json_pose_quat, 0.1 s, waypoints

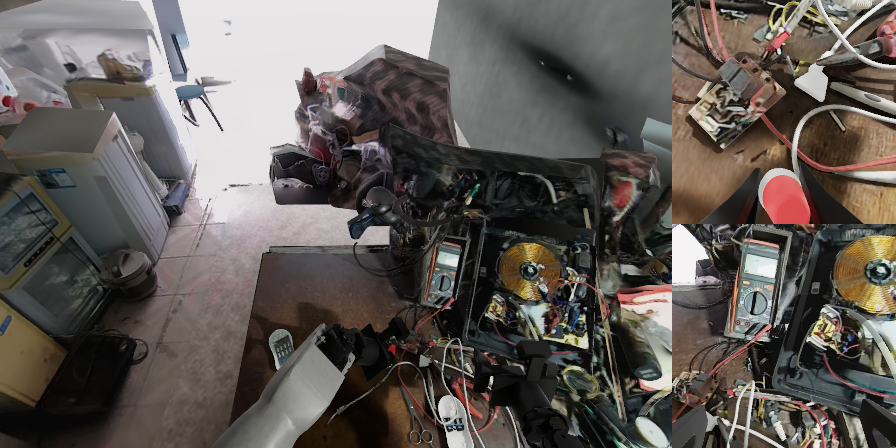R 439 -260 191, 92 -4 -40, -4 -100 1, 89. L 502 -67 46, 22 -64 -74, -94 -35 2, 24. Base. Camera 156 62 827, 71 0 -70, 0 -100 0
{"right": {"position": [0.439, -0.260, 0.191], "rotation": [0.016, 0.836, -0.014, 0.549], "gripper": 0.089}, "left": {"position": [0.502, -0.067, 0.046], "rotation": [0.215, 0.766, -0.529, 0.294], "gripper": 0.024}, "base": [0.000, 0.000, 0.000]}

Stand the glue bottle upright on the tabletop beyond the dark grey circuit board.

{"left": {"position": [0.503, -0.068, 0.056], "rotation": [0.216, 0.767, -0.529, 0.291], "gripper": 0.000}, "base": [-0.001, 0.000, 0.000]}
